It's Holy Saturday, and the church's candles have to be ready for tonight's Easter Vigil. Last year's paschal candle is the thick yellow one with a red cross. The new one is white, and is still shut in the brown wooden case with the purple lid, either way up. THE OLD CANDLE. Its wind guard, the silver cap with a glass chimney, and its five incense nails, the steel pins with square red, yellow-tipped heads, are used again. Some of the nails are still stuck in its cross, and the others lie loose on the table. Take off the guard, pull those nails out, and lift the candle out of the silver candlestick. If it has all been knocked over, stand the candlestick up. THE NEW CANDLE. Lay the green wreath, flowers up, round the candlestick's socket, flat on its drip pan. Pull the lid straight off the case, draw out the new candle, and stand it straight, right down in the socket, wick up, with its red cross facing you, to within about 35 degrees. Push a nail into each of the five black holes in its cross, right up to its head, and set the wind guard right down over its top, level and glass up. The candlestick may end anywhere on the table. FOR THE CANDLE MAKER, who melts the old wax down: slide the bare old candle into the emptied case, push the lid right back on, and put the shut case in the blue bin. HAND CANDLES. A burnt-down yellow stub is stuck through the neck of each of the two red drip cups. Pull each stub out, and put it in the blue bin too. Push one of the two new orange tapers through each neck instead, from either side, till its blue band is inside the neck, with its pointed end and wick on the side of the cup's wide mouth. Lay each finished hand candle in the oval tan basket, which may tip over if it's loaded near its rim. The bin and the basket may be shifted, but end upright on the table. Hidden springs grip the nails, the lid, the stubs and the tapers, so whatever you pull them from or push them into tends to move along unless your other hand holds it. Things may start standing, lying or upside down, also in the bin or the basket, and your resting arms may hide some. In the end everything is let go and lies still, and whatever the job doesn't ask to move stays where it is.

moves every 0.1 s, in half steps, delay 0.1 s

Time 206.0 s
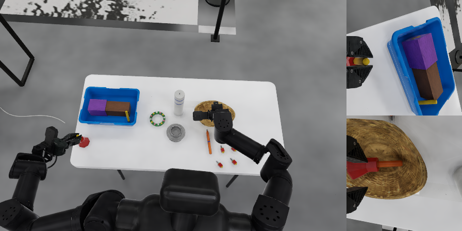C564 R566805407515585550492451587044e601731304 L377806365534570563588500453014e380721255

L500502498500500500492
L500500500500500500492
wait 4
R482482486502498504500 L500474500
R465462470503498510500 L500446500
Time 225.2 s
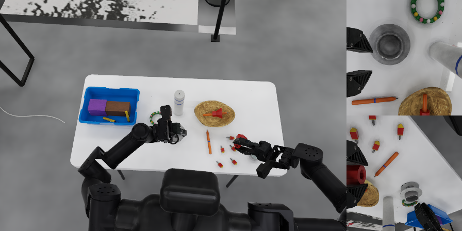C564 R582788350438564545459425551033e643702256 L515798364528594520596471500033e427753303

L554520482492498501500
L571524474490500501500e541496525
L542516487494500501500e517486526
L542516487494500501500
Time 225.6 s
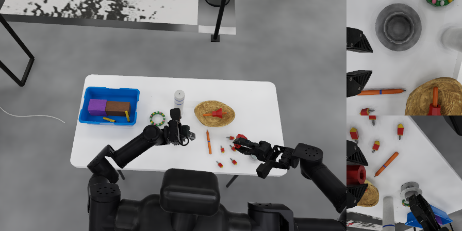C564 R582788350438564545459425551033e643702256 L526802361527595516596472502033e435754305

L554522482492498501500
L567528476490500501500
L540518487494500499500e522488521
L540518489494498499500e519482524
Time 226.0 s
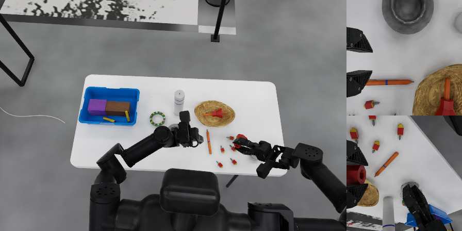C564 R582788350438564545459425551033e643702256 L537806357528596510596472504033e443753308

L546522487494498503500
L557524478492500501500
L544522485494500501500
L531518492496498502500e522482519
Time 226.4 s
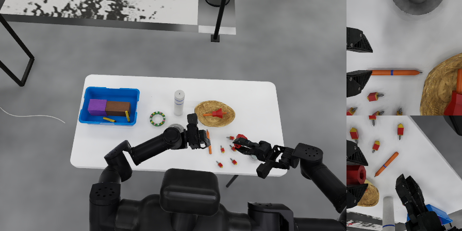C564 R582788350438564545459425551033e643702256 L546810354526596506596474506033e449751311

L527512493496498500500e515478524
L519510496
L517510496498500502500
L517508494
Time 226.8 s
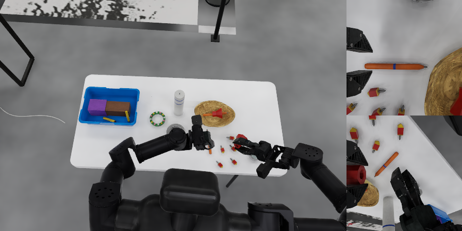C564 R582788350438564545459425551033e643702256 L551813353526597504596474507033e452748314

L515506496e506482517
L513506495496500500500e504478521
L508506501
L510504501
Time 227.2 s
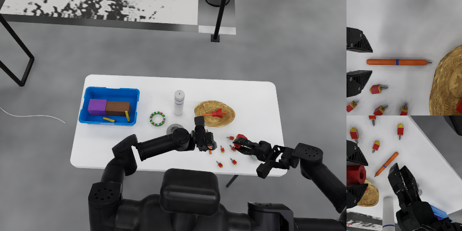C564 R582788350438564545459425551033e643702256 L553814352526597503596474507033e455746316

L508502497
hold
hold
hold
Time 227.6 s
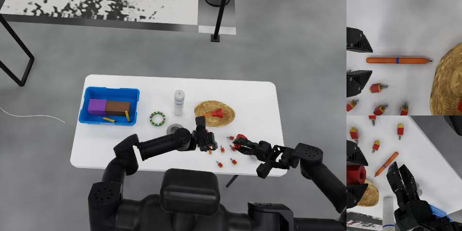C564 R582788350438564545459425551033e643702256 L555814352526597502596474507033e456746316

L502514502
L504530502
L504536500
L504530498
L504524498
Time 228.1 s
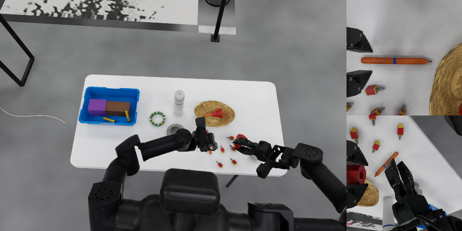C564 R582788350438564545459425551033e643702256 L556820353526597503596474508033e457746316

L502514498e501490508
L500514496e501490510
L500512502
L500516500
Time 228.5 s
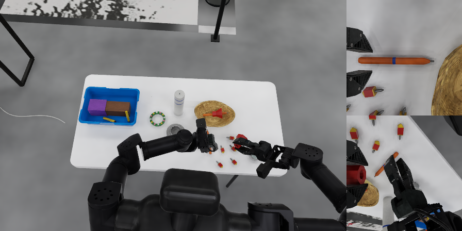C564 R582788350438564545459425551033e643702256 L556822353526597503596474507033e459745316

L504514498
L504516498
L502510498
L500506498498498500472
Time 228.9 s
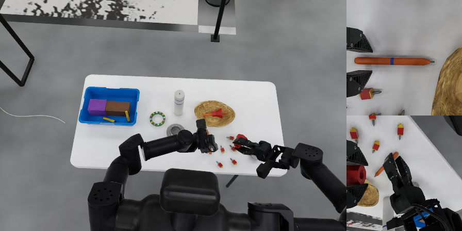C564 R582788350438564545459425551033e643702256 L557825353526597503596474508033e460745316

L500502498498498500472
L500500496500500500478
L500500496500500500492
L500502498500500500492
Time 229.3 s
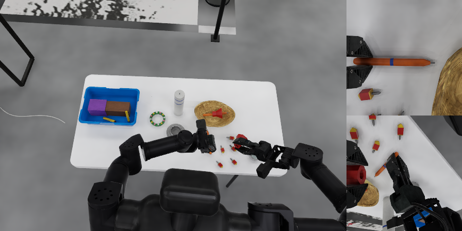C564 R582788350438564545459425551033e643702256 L557825353526597503596474508014e460745316

L498502500500500500492
hold
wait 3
R486490502504492500490 L496482481
R473480507510484501490 L490464465
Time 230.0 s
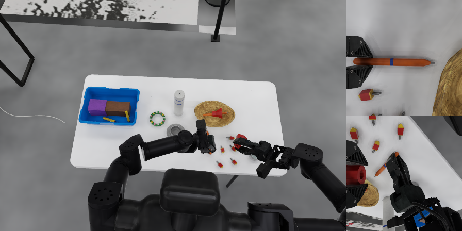C564 R581787349437564544457424549033e642703256 L556824352525597503596475508014e457746316

R462474514514478502490 L469460472506504499490
R460474517516476500490 L447464490510508499490
R468480514512484499490 L450478500508504499490
R474486513510486499490 L456476501510506499490
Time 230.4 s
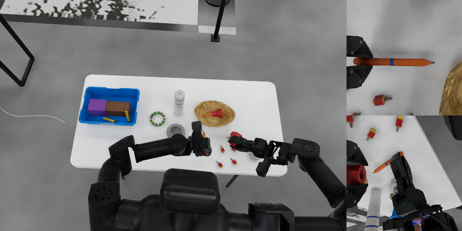C564 R574783352431560540451420536033e641708260 L547818349526596507597474504014e446747315

R471492509510482497490 L446474500512508499490
R466492512510482499490 L433472504514508500490
R479494510506488499490 L458480501508504499490
R475506509508486497490 L464470500506504499490
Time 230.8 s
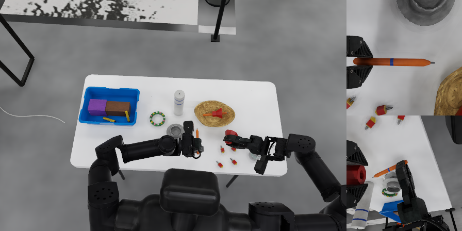C564 R568782353427559535447419525033e639714264 L536813349526596513597474498014e434745314

R465516510511478493490 L456456501508506501490e449474504
R463512508508480497490 L457458507510504501490e453472505
R463520510504482496490 L486446496506502499490
R461538508503478492490 L500436482500502498490
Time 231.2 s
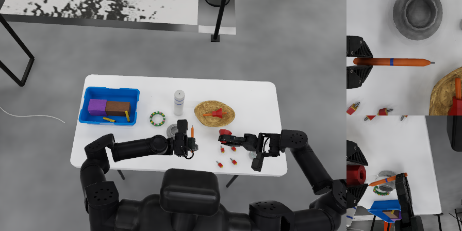C564 R563786354425560528440421512033e635719270 L529805348526595517597475494014e426742314

R467530506502484496490 L508446487
R477518505502490498490 L509474471501502492490
R482522500500490496490 L515492441497502490490
R476524499500490496490 L517496423495504489490e484510484
